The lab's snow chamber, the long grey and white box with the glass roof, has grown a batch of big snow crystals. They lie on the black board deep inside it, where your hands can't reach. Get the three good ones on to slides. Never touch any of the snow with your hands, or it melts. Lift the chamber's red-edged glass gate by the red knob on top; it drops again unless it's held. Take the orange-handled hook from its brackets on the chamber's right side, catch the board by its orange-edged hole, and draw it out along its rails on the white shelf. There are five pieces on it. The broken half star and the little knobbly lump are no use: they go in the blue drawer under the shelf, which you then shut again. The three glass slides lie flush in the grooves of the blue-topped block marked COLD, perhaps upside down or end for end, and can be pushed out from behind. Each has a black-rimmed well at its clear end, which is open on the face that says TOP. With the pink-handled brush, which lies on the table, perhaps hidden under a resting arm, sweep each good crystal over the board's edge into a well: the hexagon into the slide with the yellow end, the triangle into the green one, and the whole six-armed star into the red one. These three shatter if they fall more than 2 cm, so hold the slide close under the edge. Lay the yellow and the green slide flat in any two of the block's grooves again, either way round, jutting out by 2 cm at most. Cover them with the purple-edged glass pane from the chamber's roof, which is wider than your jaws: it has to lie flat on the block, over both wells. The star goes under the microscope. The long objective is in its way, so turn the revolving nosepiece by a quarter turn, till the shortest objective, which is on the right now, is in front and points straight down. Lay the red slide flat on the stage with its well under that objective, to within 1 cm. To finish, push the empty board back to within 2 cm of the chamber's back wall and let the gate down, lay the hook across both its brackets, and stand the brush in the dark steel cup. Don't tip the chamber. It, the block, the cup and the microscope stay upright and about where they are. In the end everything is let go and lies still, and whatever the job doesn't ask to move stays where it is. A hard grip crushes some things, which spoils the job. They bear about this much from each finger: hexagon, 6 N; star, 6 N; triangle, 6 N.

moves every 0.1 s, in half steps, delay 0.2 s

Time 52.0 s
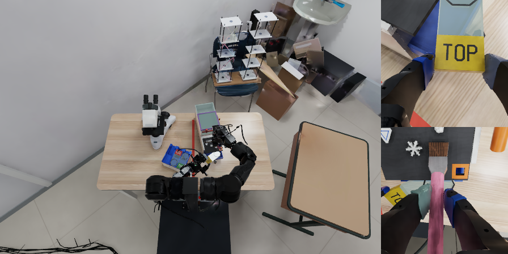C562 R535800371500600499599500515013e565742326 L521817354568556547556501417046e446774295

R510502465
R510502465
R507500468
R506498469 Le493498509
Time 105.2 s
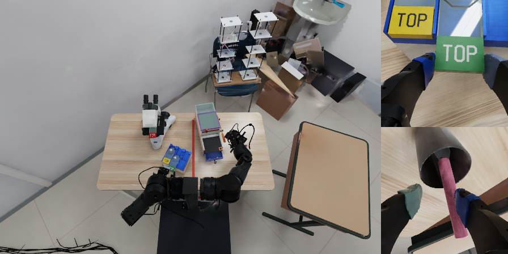C562 R577817378539592504561471574033e562746326 L460816342533556576592500460046e419753268

R463422515513506510507 L500500500500500500513
R454428530519510518507
R447436545526518528516 L491500488497502500500
R440444557532522537512 L485500473
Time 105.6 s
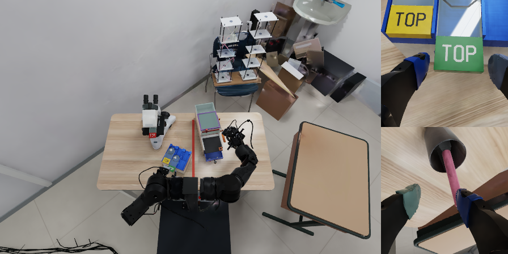C562 R569803380534594507565471570040e566744324 L460817342534556576591500460060e419752267

R438448563535524540519 L481500465
R435450564535526540513 L485500463497502500500
R434456565535524540520 L490498480497502500463
R430462567536524541514 L496500492499502502463
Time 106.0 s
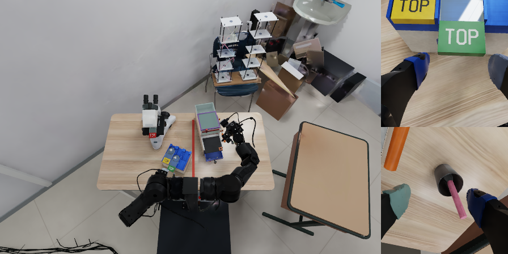C562 R558794391512596524583477551063e566743325 L457817336534557575591500459060e418750266

R429470569536524538520 L505498514500500500467
R428480570535524537513 L512500527500500500485
R426490572535526537507 L519498540500500500494
R428498573533528536500 L524498544
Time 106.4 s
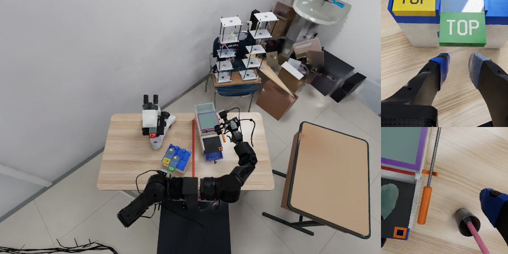C562 R543786407492585553596491528089e561745327 L457817339534558574591501458015e418750267

R440504557526522528500 L522496537
R452508542520516520500 L516496528
R478506521510508510500 L504492501
R494506505 L495484484
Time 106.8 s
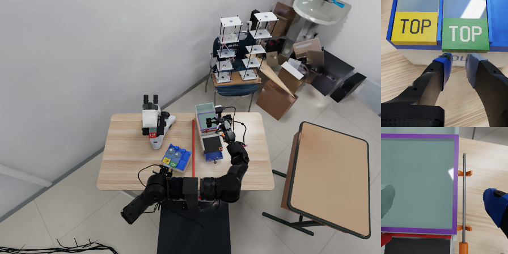C562 R533786418486572568599504515089e555748329 L460816345534557575591501459015e418753269

L491480473
L487478475
L492486484e497484485
L496496495e503496490
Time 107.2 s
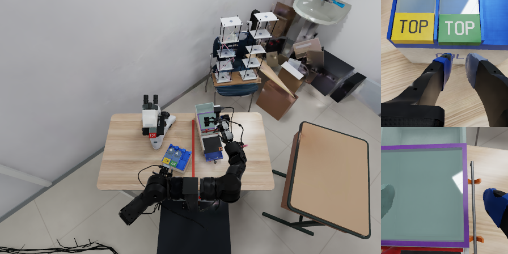C562 R532786419486571569599505515089e553749330 L459813341535557574591500458015e417751268

hold
hold
hold
hold
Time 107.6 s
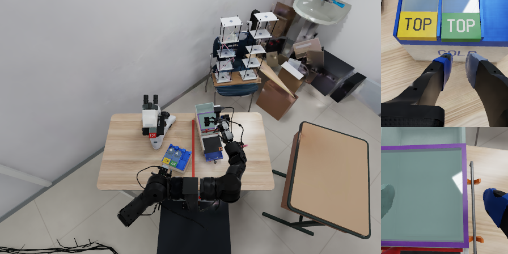C562 R532786419486571569599506515089e553749330 L458812341534557575591500458015e417749267

R498510503 L511484506507504511500
R498522506 L521470516513506523500
R494536508 L541456535523508536506
R490542510 L555450550530510543506
R491536505 L565454566533510546509
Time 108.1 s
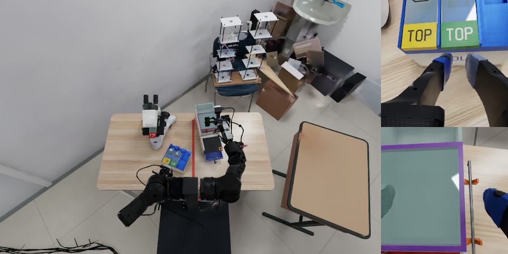C562 R533790420486571569599506513089e551749330 L461808343527557578587520455016e419752268

R492526501 L566468572533508549506
R483512499 L569476577534508547507e577574545
R471508495 L567484577530508549505e580564550
R462506491 L567488577529508551507
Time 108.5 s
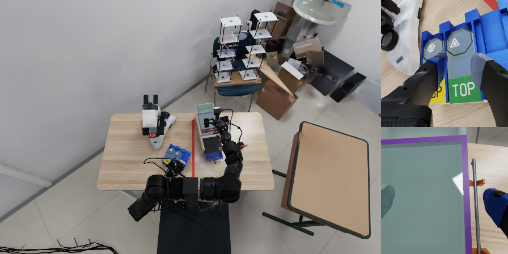C562 R531794421486570570599506513089e548750331 L474800358515543589569560460026e429763276

R459508488 L568488578532508550505
R460508489 L569490577531508552506
R459508488 L568490576531508552500
R456510488 L564494578534510551500
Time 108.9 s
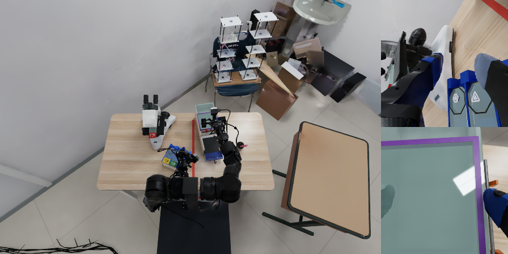C562 R526794421487570570599506512089e546751331 L487796373506525597540588475034e444772288

R457508490 L559500577534510551500
R473498489 L543504562528506542500
R489486491 L533506546521504532500
R516468489 L516508522509502517500e510486549
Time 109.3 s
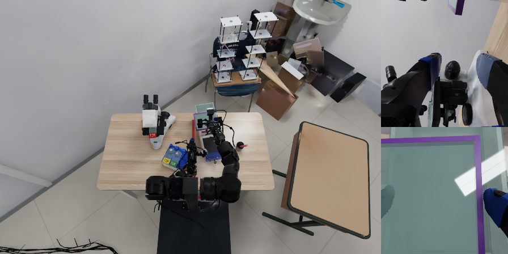C562 R520794419486571569599506513090e545751331 L498795387507504600507600496036e455774302

R538454484 L504504508502502507500e491490534
R560454455502502501494 L503496502
R572462430502502504494 L496498502
R557482400504500505478
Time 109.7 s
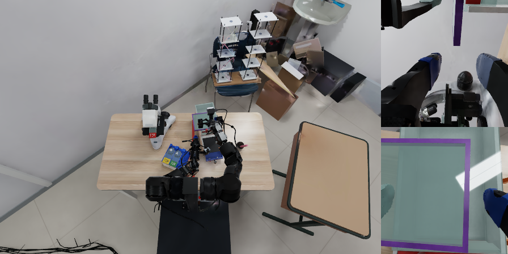C562 R524787415485571569599507515087e552752326 L501796390508501600499600499036e458772309

R537496384505498506481
R519524375506496505471 Le493494515
R516544378506498502480e545518378 Le494494518
R518568379504498498473e532510381 L502498501
